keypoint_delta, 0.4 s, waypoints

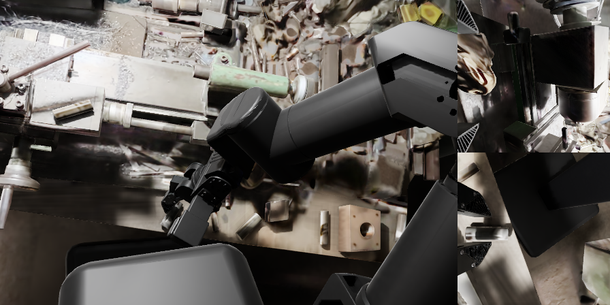R 44 819 36, -25 93 -28, -87 -8 49, 34. L -439 618 80, 29 59 76, 94 -1 -34, 108. Camera 858, 18 97 19, 98 -18 0

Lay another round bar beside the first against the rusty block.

R495514496497500501505501496
